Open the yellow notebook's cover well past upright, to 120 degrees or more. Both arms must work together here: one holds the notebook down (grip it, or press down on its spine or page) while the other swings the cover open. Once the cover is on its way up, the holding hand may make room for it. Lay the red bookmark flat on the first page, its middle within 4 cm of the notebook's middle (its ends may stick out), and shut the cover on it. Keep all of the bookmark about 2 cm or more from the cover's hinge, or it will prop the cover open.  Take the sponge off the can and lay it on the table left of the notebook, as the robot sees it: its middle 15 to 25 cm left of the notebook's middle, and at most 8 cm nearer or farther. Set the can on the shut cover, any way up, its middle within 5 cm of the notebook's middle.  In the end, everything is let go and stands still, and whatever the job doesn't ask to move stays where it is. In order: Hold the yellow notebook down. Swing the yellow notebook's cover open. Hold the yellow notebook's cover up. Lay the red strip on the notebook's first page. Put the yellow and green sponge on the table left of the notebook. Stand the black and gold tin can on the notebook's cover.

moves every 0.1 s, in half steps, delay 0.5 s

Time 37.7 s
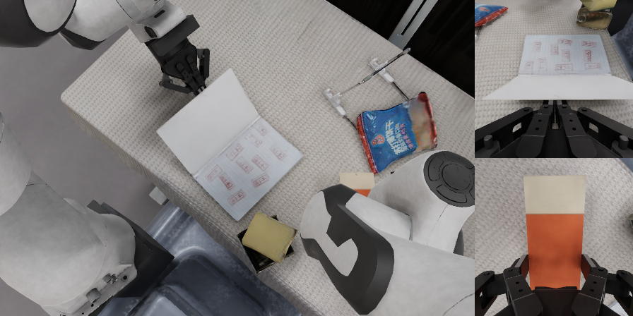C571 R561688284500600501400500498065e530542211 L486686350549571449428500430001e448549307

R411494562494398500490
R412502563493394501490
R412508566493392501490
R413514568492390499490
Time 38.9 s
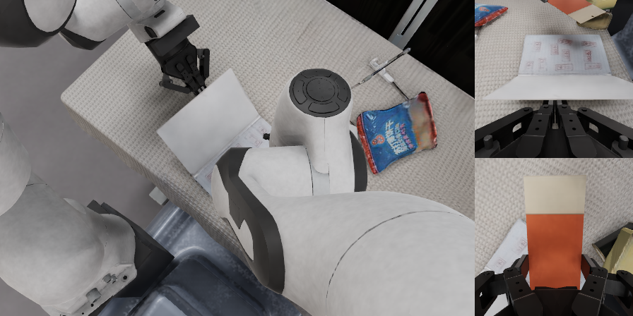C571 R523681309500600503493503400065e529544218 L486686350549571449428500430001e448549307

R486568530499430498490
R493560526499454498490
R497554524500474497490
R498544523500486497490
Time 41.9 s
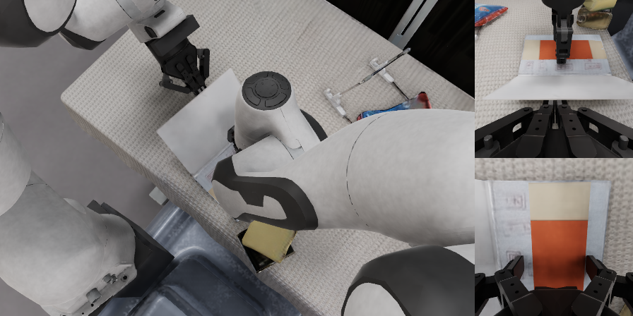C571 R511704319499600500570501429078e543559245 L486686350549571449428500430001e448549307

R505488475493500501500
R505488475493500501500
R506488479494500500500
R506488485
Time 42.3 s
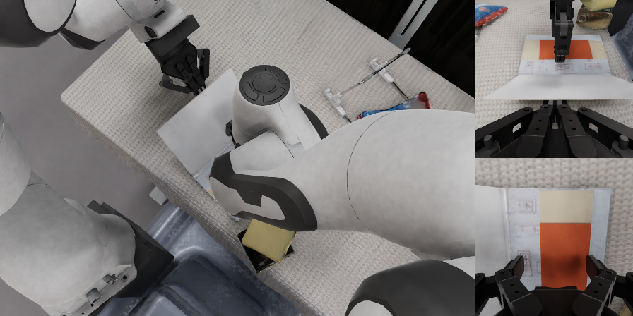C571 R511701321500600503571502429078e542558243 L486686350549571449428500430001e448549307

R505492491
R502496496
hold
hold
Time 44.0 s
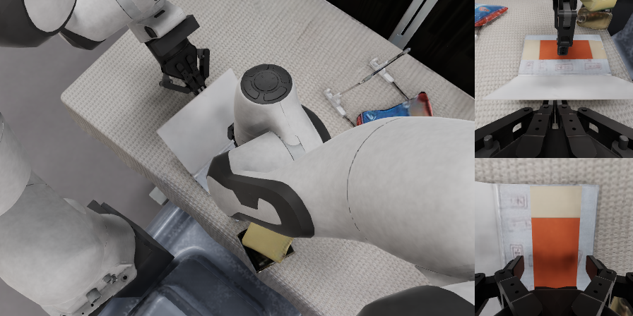C571 R512698318500600500571500429077e542555240 L486686350549571449428500430001e448549307

R551444499535502523480 L554444431506496508499
R534458497525502518494 L566442421506496508499
R510478499516500513500 L571456414508498509499
R493488504511500509500 L571472414506496508499
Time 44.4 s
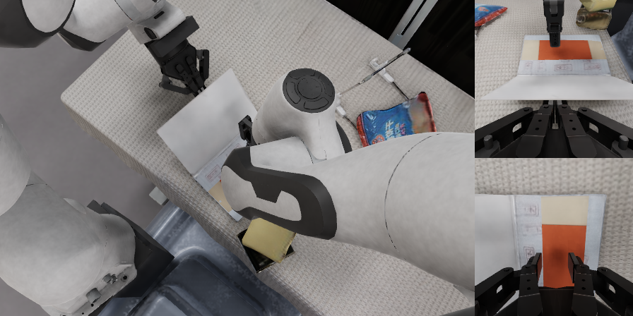C571 R514693321484598511569520430027e548554235 L485686349549571449428500430001e447548306

R484494506509500508500 L564490420506496508499
R484498506507500505499 L557504428505496509499
R488498505505500503499 L545514441504496507499
R493498504505500503499 L538516452502494506499
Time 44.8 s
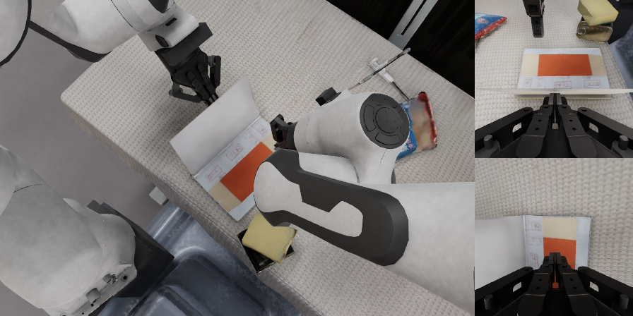C571 R524684321474593526565537434001e557552224 L493681341548573451428500430001e442544297

R499506498 L522510471501494504499
R505514491 L511504485501496504499
R519534479 L491488505504496507499
R532550470 L476474521506496510499
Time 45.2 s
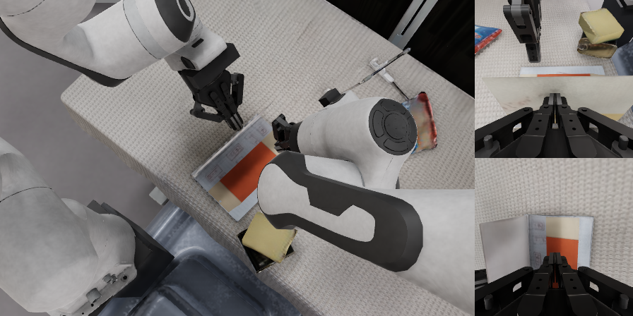C571 R524683322471592528565540435002e560552223 L503679330546575453428501431001e440542290

R539564465 L445448541510496515499
R534572466 L418422561513496515499
R523568475 L389406583516494516499
R516562481 L372396590516494513499
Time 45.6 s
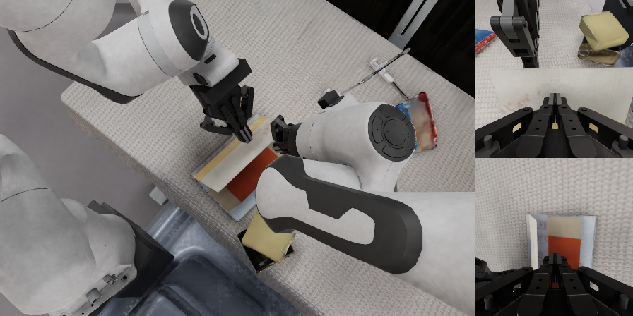C571 R523684321471591530564542436002e561553223 L507681325546576454428501431001e440542288

R508548491 L357406591516494516540
R506540495 L350420592516494516540
R504528499 L347438592515496518540
R506518500 L347450592515496521540
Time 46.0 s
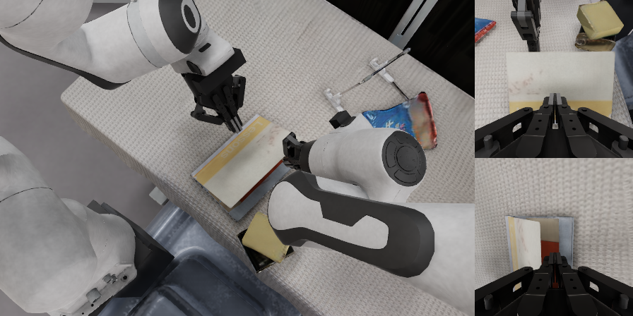C571 R529692316470591530563542435002e565556225 L500677332540581458428499431001e435541285

R510510499 L347456592514498522540
R516502494 L347458592514498522540
R521496490 L356460587512500521532
R524490485 L364464583514502520519
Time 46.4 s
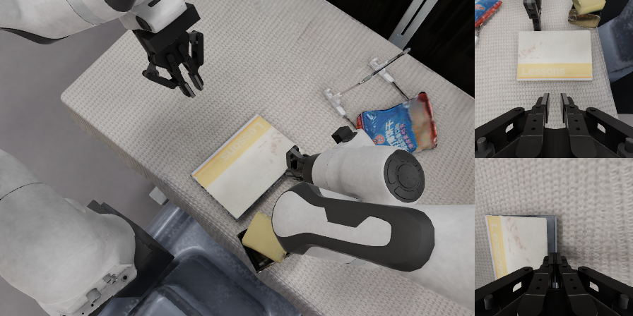C571 R531700313469590530562543434002e568559229 L479665346536587466429502430022e424541276

R521488488 L381472573511502519507
R516490491 L397480563508502519500
R509492495 L419488550503504516500
R506494498 L434496540500504513500
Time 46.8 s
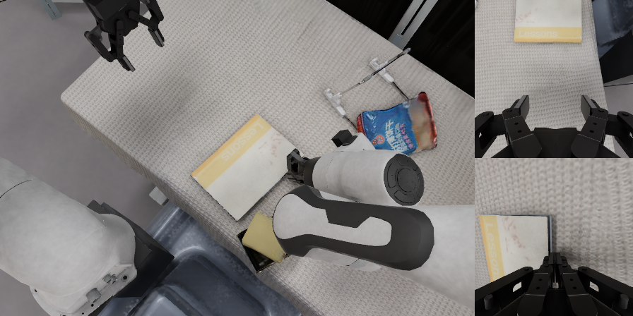C571 R532702312469590530562543434002e569560230 L457659360529592475430502428071e421541273

R503494497 L452502527498504510500
R504494499 L466504518496504508500
R506494498 L475504511495502509500
R506496498 L480504507496502508500
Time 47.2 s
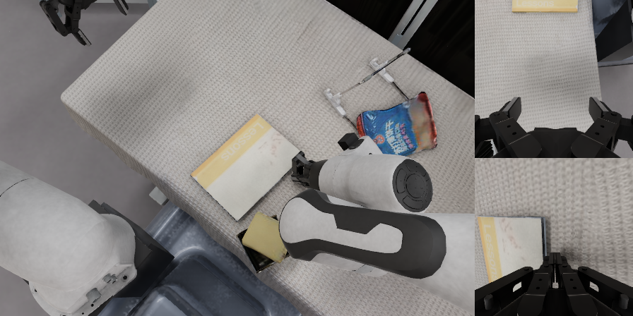C571 R534701310469590530562543434002e570560227 L441653370523596483431504428085e421541273

R505498496 L480502507496502508500
R503498497 L480502507496502508500
R502498496 L482502507497502505500
R502498496 L490502506
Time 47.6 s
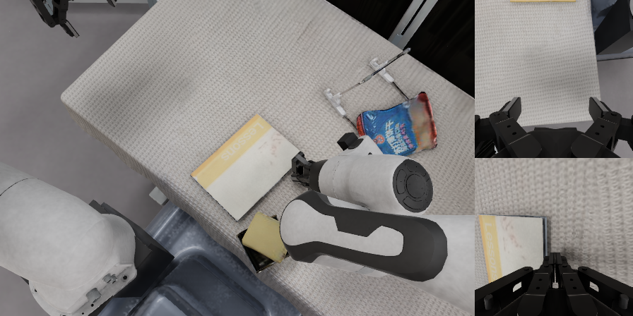C571 R534701311469590531564543436002e571560227 L436653373522596484430504428085e421541275

L495502504
hold
L504500499
L504498499
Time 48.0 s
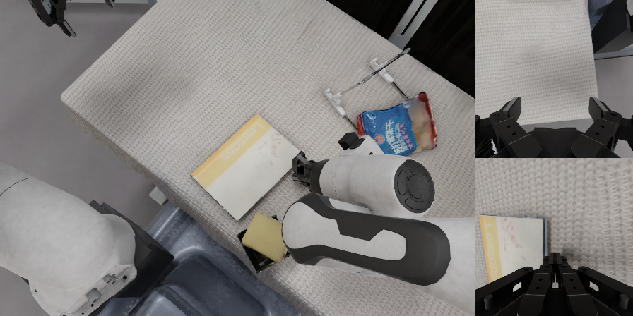C571 R534700311469590531564543436002e571560227 L435653374520596483430502429085e422541276

L504498499
hold
hold
hold
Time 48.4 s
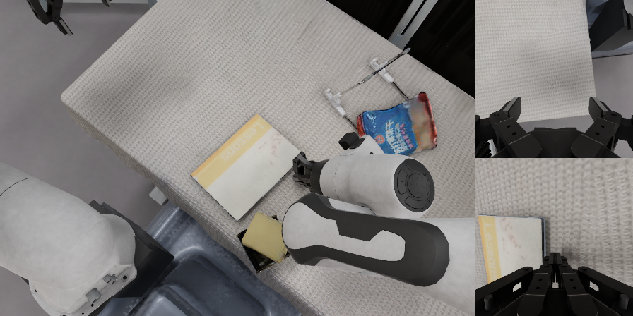C571 R535700310470591530564542436002e570560226 L433653374518597482430500429085e422541277

R499480498492522499499
R497460497483542499499
R496416485475566495540
R497380474469582492540
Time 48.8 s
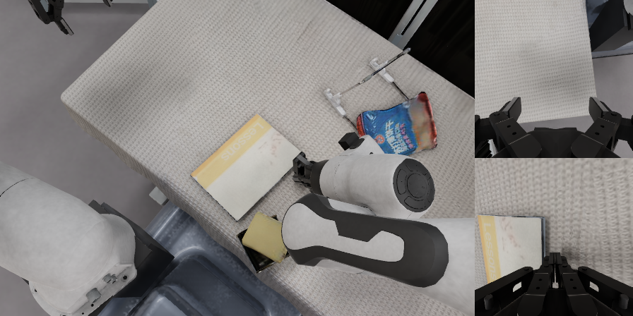C571 R535700310470591530564542436002e569559226 L434653375518597481429500429085e422541278

R485374429463594487540e319396357
R475386383455606483540e362418321
R462428346449622486540e397444328
R447454322444640487540e429462335
R443464320446648485534e454474348
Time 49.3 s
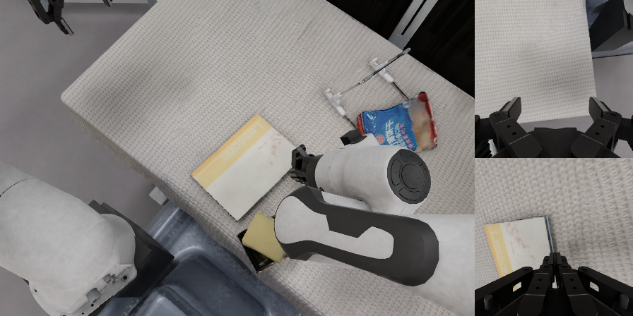C571 R532694311473592529548539422009e563555223 L433653375518597481429500429085e422541278

R446470324448654481521e467482361
R454472346456640479510e482488376
R462472368466620481500e498494389
R476468403479594484500e508498404
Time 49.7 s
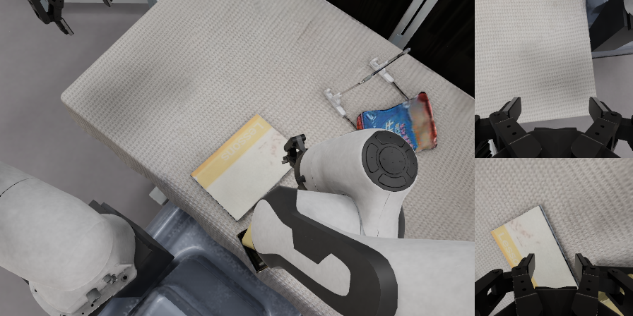C571 R527683304483596522526526407057e548545211 L433653375518597481429500429085e422541278

R488466439491564489500e517502421
R493466477502536496500
R495466504508514504500
R497468515509506508500
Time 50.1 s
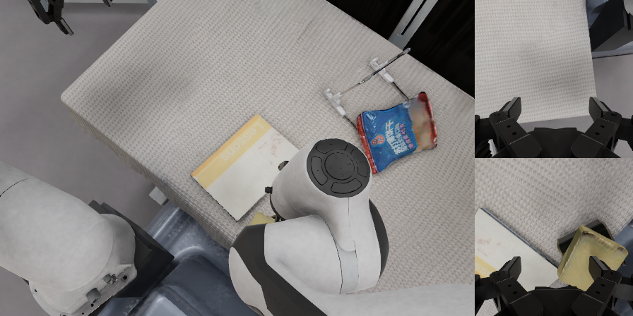C571 R520683287493600505485504401085e543542203 L433653375518597481429500429085e422541278

R494470518509502508500
R493470519509500508500
R491472518508498506500
R493478514507498505500
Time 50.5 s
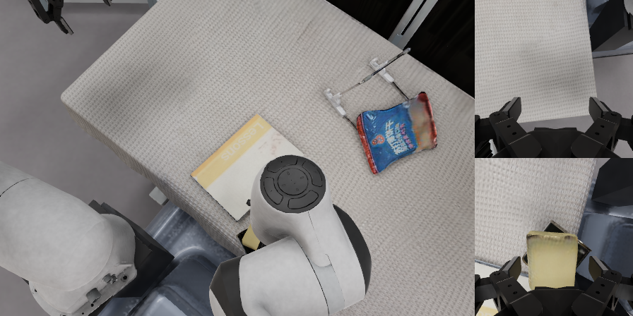C571 R519683275503600496454498411085e542542196 L434653375518597482429500429085e422541277

R497488505
hold
R503504497
R503508497
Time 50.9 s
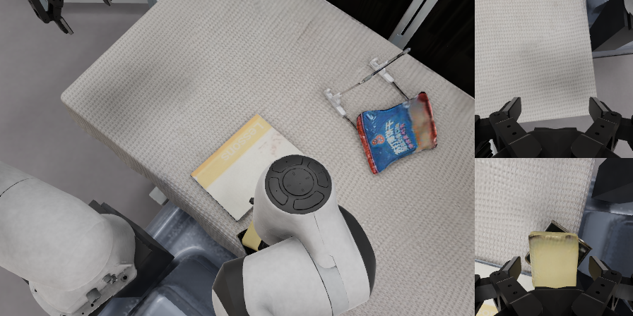C571 R519681276502600497452499412085e543542194 L434653375518597482429500429085e422541277

R503508497
R503506500
R503504500
R503504503
